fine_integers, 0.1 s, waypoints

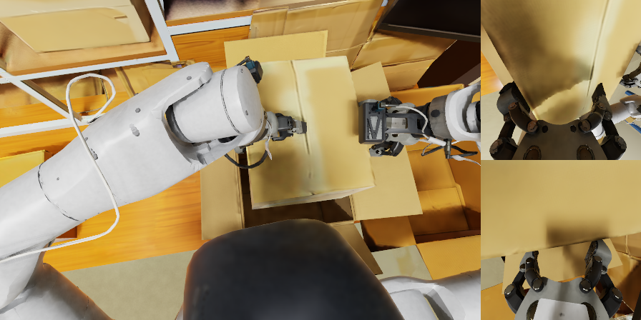R 361 -277 412, 26 50 -83, 96 -19 18, 97. L 373 -85 440, 14 -42 -90, -9 -91 41, 121. Camera 190 13 950, 27 -4 -96, -16 -99 0
36132,-27718,41207,-21244,-18430,-8007,9726,37326,-8459,44030,26979,-811,2171,12060

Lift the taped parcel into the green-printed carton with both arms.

35590,-26879,41827,-20709,-18366,-8273,9630,36744,-9853,44625,26757,-1037,2287,12019
